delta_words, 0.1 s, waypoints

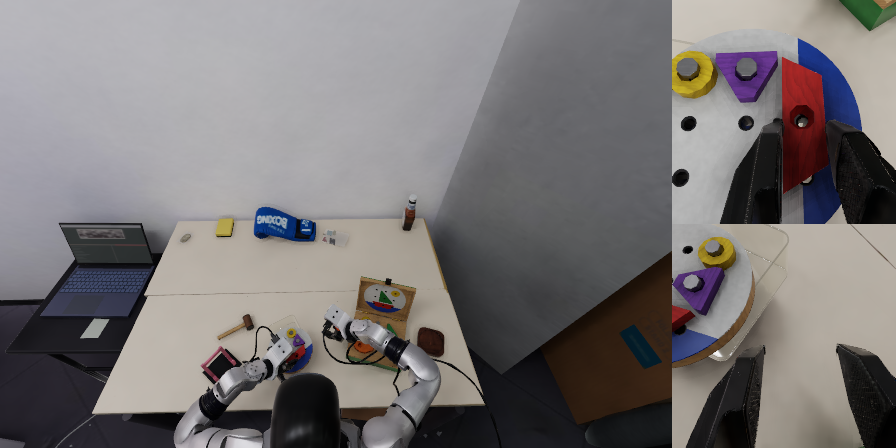R -27 916 401, -67 65 37, 49 1 87, 41. L -132 932 310, 54 68 49, 67 0 -74, 23. Camera 1023, 0 73 69, 100 0 0

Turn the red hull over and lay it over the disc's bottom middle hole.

R left 1 near 1 tipaway 0 open 1 L down 3 near 2 tipnear 1 close 23
